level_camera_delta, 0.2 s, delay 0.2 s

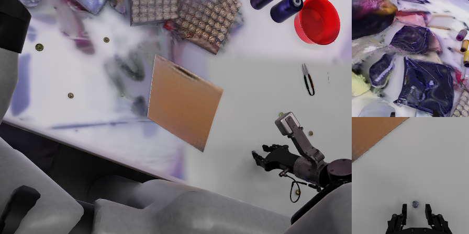R 545 821 8, -17 95 25, 84 1 54, 33. L 65 681 487, 44 62 65, 83 0 -56, 71. Camera 867, 33 94 11, 94 -33 0

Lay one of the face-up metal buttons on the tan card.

R498509504500500500499
